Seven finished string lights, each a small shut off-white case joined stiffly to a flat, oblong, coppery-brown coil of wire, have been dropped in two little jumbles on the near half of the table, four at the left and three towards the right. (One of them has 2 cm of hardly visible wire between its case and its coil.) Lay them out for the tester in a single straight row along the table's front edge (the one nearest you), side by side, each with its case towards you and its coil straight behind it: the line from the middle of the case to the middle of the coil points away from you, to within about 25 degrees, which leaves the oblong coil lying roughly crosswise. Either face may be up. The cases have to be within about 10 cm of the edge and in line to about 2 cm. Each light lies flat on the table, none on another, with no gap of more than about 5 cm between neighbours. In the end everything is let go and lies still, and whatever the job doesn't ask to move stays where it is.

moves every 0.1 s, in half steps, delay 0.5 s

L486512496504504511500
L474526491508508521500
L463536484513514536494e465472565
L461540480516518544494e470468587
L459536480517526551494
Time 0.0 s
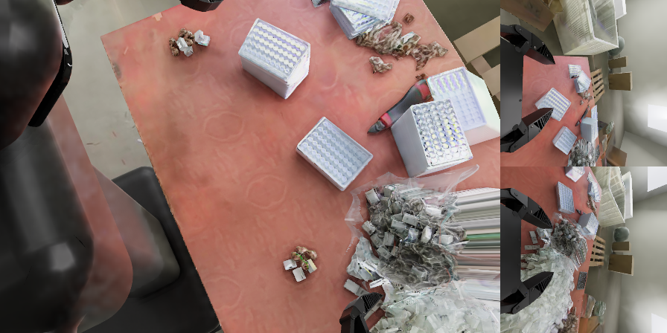C575 R560686243562557553565500424094e439642198 L490685393582555513515501401095e375642331

L459538478515530555487
L465534480513532554487
L463536479509532554487
L466534483505530548487
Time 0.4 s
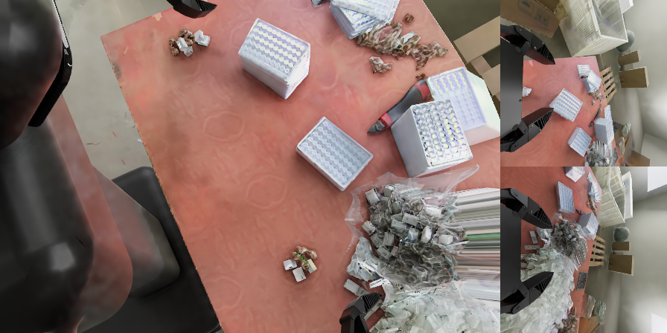C575 R560686243562557553565500424094e439642198 L483692392568572513506512401092e372638341

L466532487506528542487
L468532488503522534487
L470528489501518527489
L483516495501510513494
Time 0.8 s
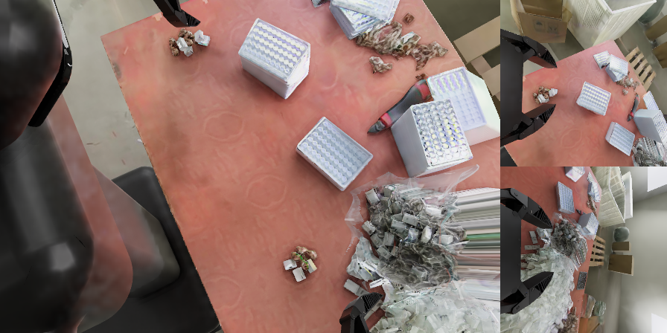C575 R560686243562557553565500424094e439642198 L474700387537592508480517404078e376631364

L495506498
hold
hold
hold
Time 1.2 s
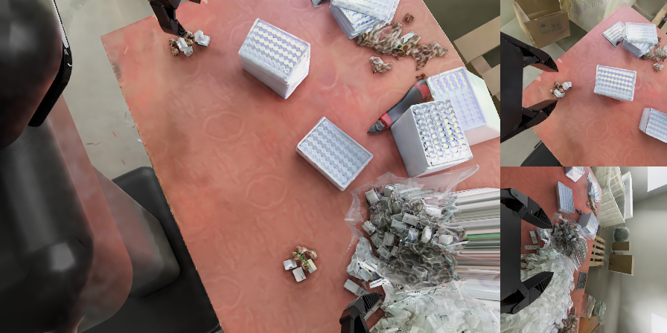C575 R560686243562557553565500424094e439642198 L468706385516598506462512408064e385626379

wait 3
L504508506495492498495
L506516511491484496495
L507522514483476495488
L507524510476470494490
L508524512476464494487
L507524510475462493488
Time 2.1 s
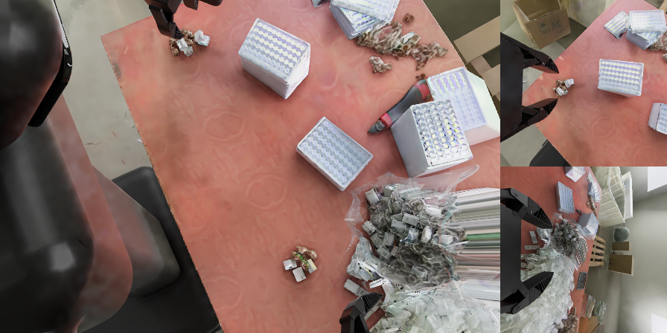C575 R560686243562557553565500424094e439642198 L467708385513599505461510409060e386626380

L508524506472464494490
L507526505473464497494
L510524502477470498500
L509524500478474499500
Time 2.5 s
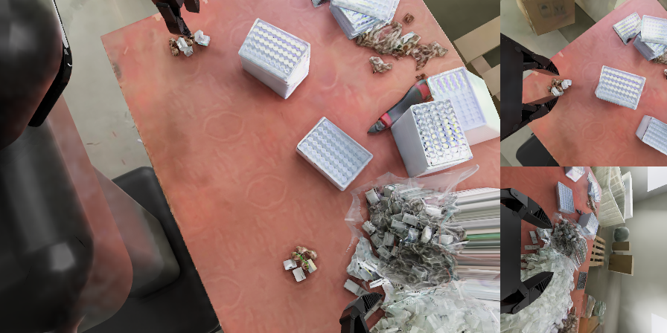C575 R560686243562557553565500424094e439642198 L469712387517598494479498402047e387631375

L510526498487482499500
L509530495492490499500
L510524493
L506518496
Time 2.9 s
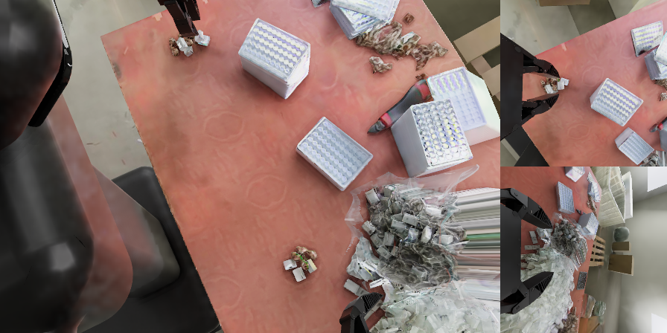C575 R560686243562557553565500424094e439642198 L470718387523595480502479402038e389637368

L504510495500500500494
L501504498500500500494
L501500498500500500487
L501500498500498500487
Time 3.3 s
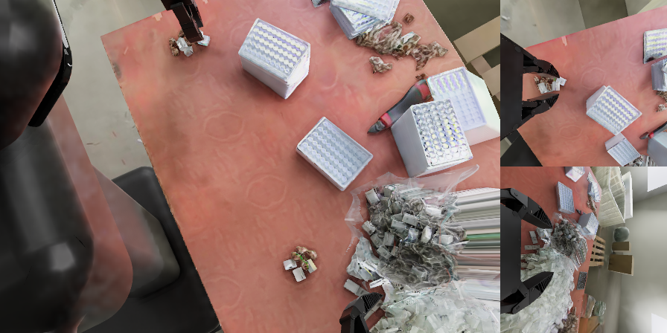C575 R560686243562557553565500424094e439642198 L471722386525594476510473404038e392640366

L501500498500498500487
L501500498500500500487
L500500500500500500487
L502500501500500500494
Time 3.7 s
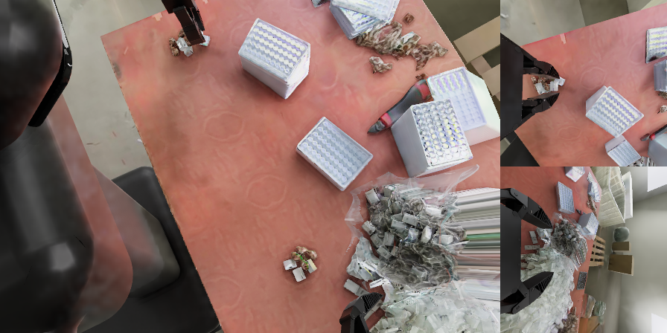C575 R560686243562557553565500424094e439642198 L472724386525594476510472404031e393640365

L501500503500500500494
L498488504500500500494
L497476503500500500504
L494464499505506498500
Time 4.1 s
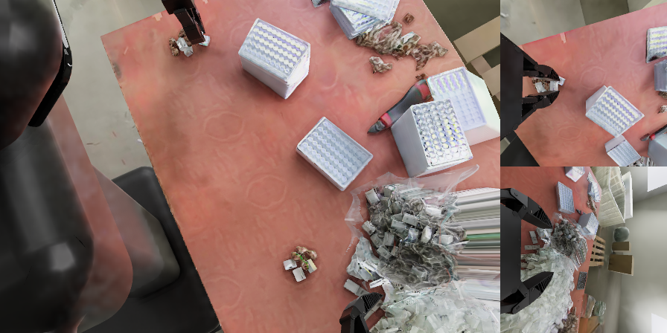C575 R560686243562557553565500424094e439642198 L472724386525594476510472404023e393640365

L491462496511512496500
L481468483518520495500
L475474472522526494500
L464482452524528495500
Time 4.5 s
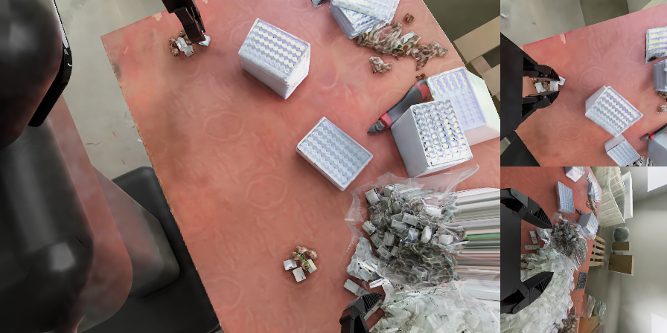C575 R560686243562557553565500424094e439642198 L472722386525594476510472404023e392640366

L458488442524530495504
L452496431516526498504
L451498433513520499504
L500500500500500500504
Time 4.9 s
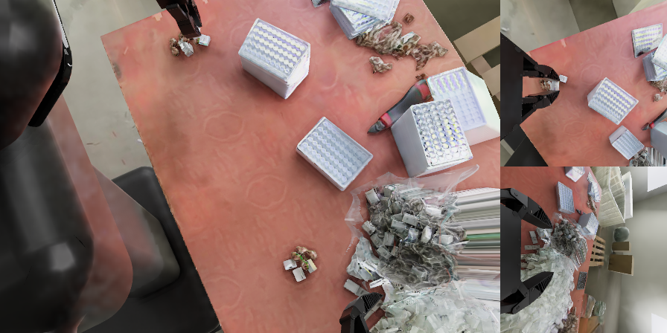C575 R560686243562557553565500424094e439642198 L470715383526595483497483401020e385636365

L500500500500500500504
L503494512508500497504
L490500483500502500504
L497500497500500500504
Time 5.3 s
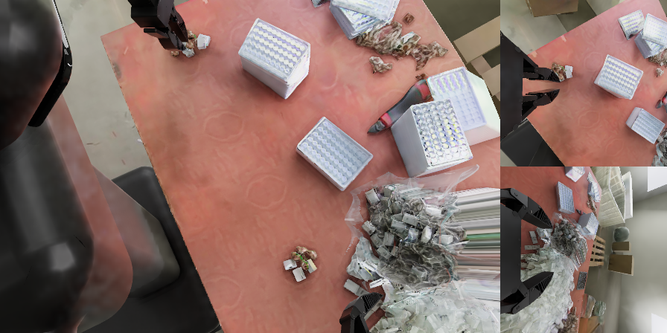C575 R560686243562557553565500424094e439642198 L463713374526596492481497402014e375633362

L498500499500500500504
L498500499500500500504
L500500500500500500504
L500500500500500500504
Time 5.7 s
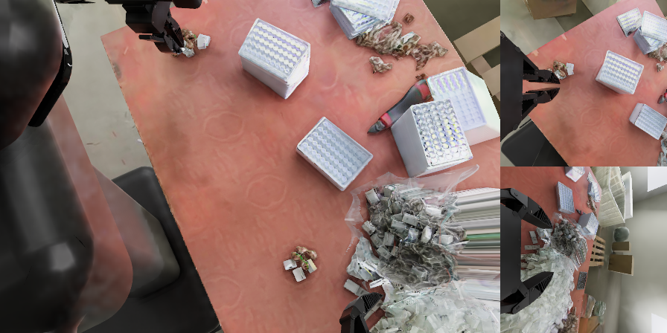C575 R560686243562557553565500424094e439642198 L462713373526596493479499402006e372632361

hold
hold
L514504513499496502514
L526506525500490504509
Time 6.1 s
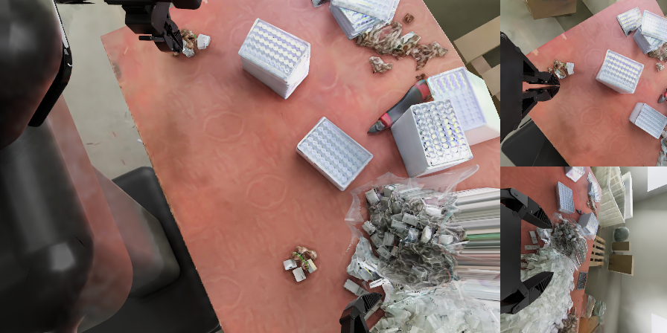C575 R560686243562557553565500424094e439642198 L462713373527596493479499402000e373632362

L538510532500482509526
L545516533499476513520
L543518527499472513525
L538520523500472511515
L527524514500476509509
L515528505500478511500e573556410
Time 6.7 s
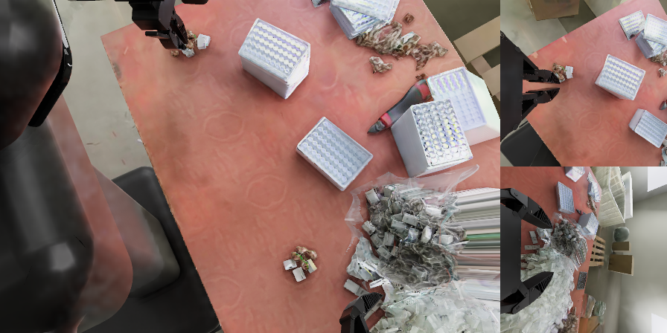C575 R560686243562557553565500424094e439642198 L464714376524597495484498401010e378634363

L511534490499486508500e557544420
L509536484498492505500e540528439
L503528488
L501516503
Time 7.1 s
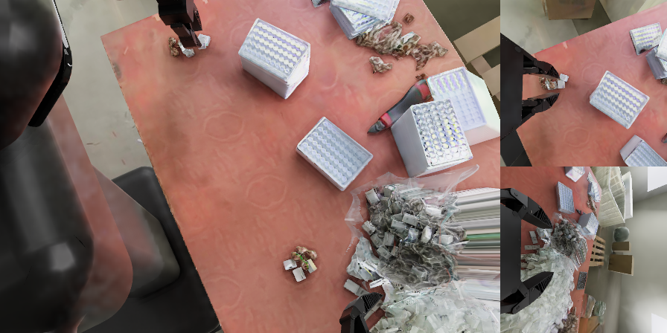C575 R560686243562557553565500424094e439642198 L472718384517599499504498400036e394643359

L503506503500500500494
L503502499500500500494
L500500500501500498487
L498500499500500500487
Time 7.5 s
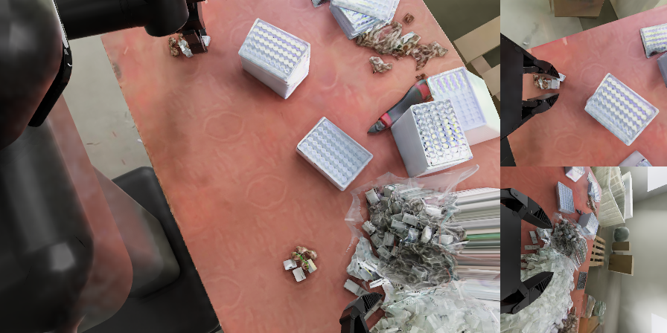C575 R560686243562557553565500424094e439642198 L473724382513599499510498401037e402649348

L499500497500498500487
L501500498500498500487
L500500500500500500487
L500500500500500500494
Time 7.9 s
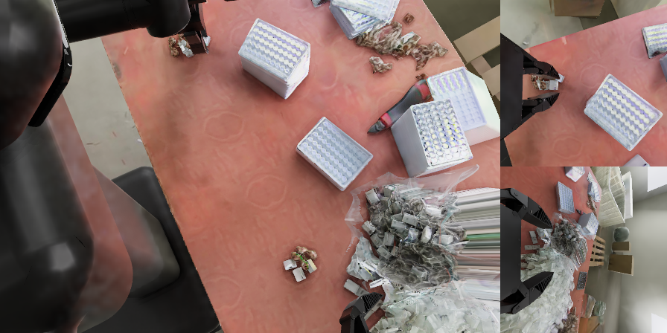C575 R560686243562557553565500424094e439642198 L473725382513599500510499400030e402650347

L500500500500500500494
L500486500500500500494
L498470499500500500504
L496460498503510497500
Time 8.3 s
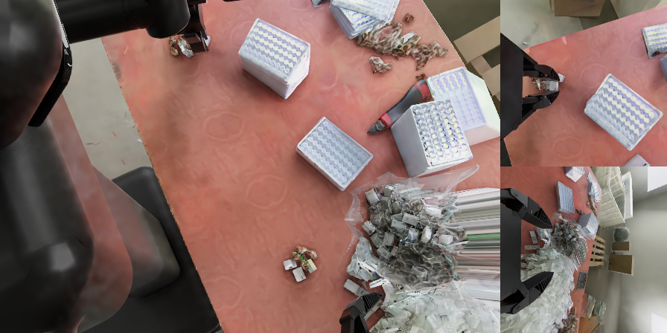C575 R560686243562557553565500424094e439642198 L473725382513599500510499401023e402650347

L492456494506520496500e464492502
L472466479509532495500e441490481
L461476463511538496500
L443484460510534498500
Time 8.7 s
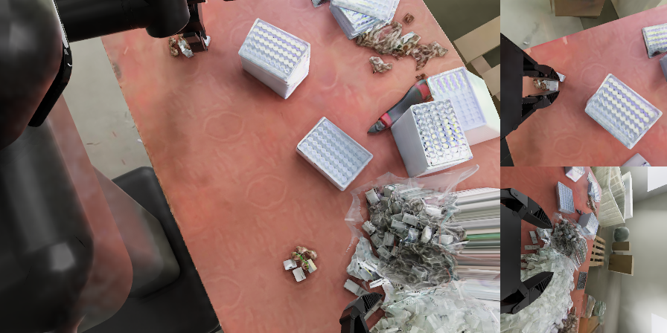C575 R560686243562557553565500424094e439642198 L473723382513599500510498401023e400649348

L440486458510530498500
L443494460507520499500e426474450
L450498465504512500500e441478450
L470500478
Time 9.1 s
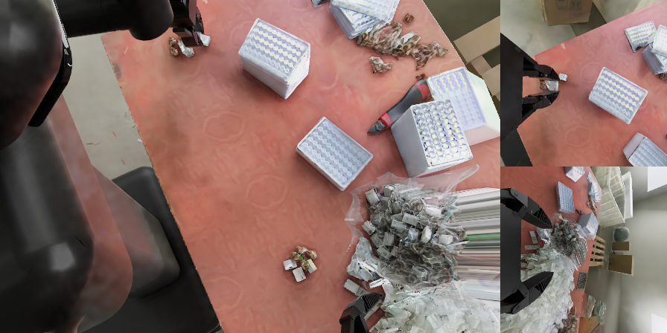C575 R560686243562557553565500424094e439642198 L469715379516599503490505401023e391646347

L488500493
hold
hold
hold
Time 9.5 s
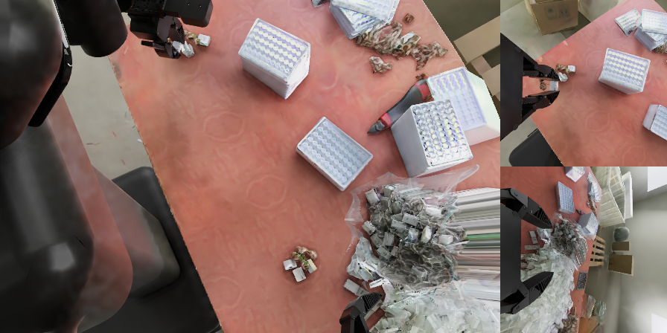C575 R560686243562557553565500424094e439642198 L459713371519598506474511404023e377642342

L495500491501512503500
L490500483504526506500
L483504473506546511500
L482508470505558513500
L482510472504564515500
L482510472504568515500
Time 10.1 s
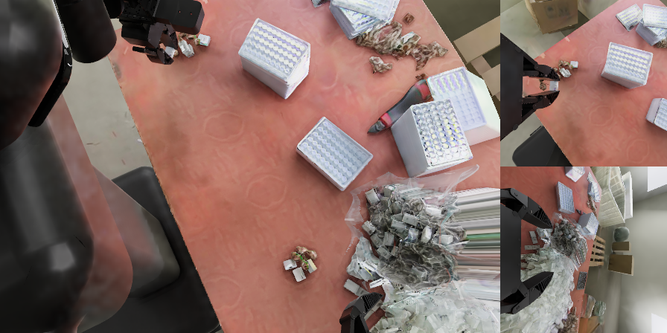C575 R560686243562557553565500424094e439642198 L458713370518598506471511405023e373640342

L482514477504570515500
L483516479502570516500
L487514485500570515500
L490514489501570513500
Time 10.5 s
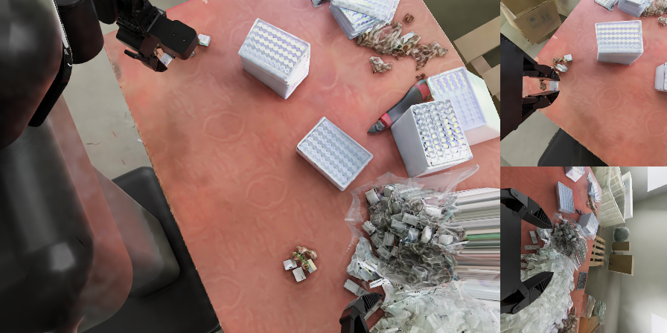C575 R560686243562557553565500424094e439642198 L456714365512599504437511423023e370634352

L489516491501570513500
L490516489498570514500
L492518492496570514500
L495518496494568513500
